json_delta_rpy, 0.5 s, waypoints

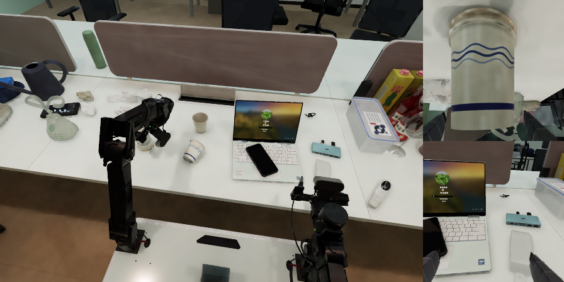R 244 -315 143, 99 -6 -10, -6 -100 2, 88. L 429 392 99, 17 68 -71, -97 25 1, 74. Camera -195 -12 810, 65 9 -76, 14 -99 0

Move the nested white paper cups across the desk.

{"right": {"position": {"x": 0.0, "y": 0.0, "z": 0.2}}, "left": {"position": {"x": -1.4, "y": -4.0, "z": 1.6}, "rotation": {"roll": -0.1, "pitch": -0.4, "yaw": 0.6}, "grip": 0.68}}
